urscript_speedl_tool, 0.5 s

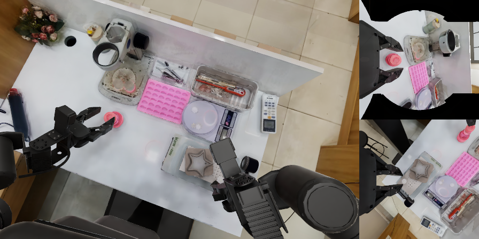R 133 581 -92, -1 100 0, 94 1 35, 31. L -270 674 131, 40 71 58, 82 0 -57, 61. Camera 780, 0 99 17, 100 0 0

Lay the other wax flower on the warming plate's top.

speedl(in_tool([0.203, -0.007, -0.035, 0.01, 0.00, 0.12]), a=5) # right
rq_move(151) # right
speedl(in_tool([0.000, 0.000, 0.000, 0.00, 0.00, 0.00]), a=5) # left
rq_move(110) # left
